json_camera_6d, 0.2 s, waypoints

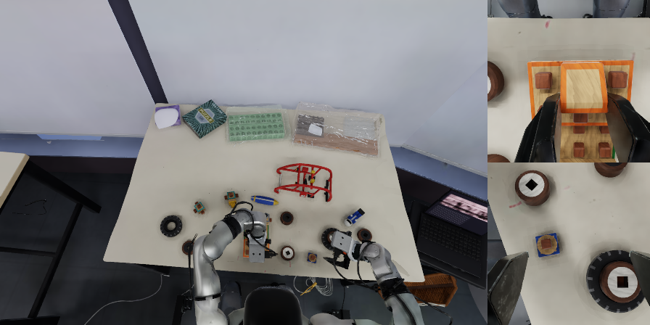R 296 290 877, -54 13 83, 43 -81 40, 80. L 46 305 908, 1 71 71, -100 -2 4, 31. Camera 1021, 0 -48 -88
{"right": {"position": [0.296, 0.290, 0.877], "rotation": [-0.725, -0.572, -0.383, 0.427, -0.810, 0.401], "gripper": 0.080}, "left": {"position": [0.046, 0.305, 0.908], "rotation": [-0.041, 0.706, -0.707, -0.999, -0.022, 0.036], "gripper": 0.031}}

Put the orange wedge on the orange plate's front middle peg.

{"right": {"position": [0.296, 0.290, 0.877], "rotation": [-0.725, -0.572, -0.383, 0.427, -0.810, 0.402], "gripper": 0.081}, "left": {"position": [0.045, 0.307, 0.911], "rotation": [-0.040, 0.705, -0.708, -0.999, -0.025, 0.031], "gripper": 0.017}}
